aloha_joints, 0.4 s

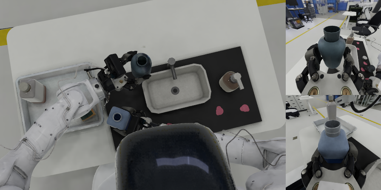R joints -67 -56 9 -92 -62 10 -15, 277 86 109, 49 85 -18, 87 -50 -1, 73. L joints 53 -54 -27 -86 55 -23 15, 424 -19 235, 35 -93 -9, -94 -35 -1, 73. Camera 160 20 1348, 15 -2 -99, -16 -99 0
[0.928, -0.942, -0.472, -1.509, 0.956, -0.402, 0.259, 0.60, -1.168, -0.985, 0.157, -1.605, -1.079, 0.175, -0.266, 0.61]

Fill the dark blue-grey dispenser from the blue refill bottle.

[0.928, -0.942, -0.472, -1.509, 0.956, -0.402, 0.259, 0.27, -1.173, -1.003, 0.153, -1.562, -1.080, 0.164, -0.300, 0.33]
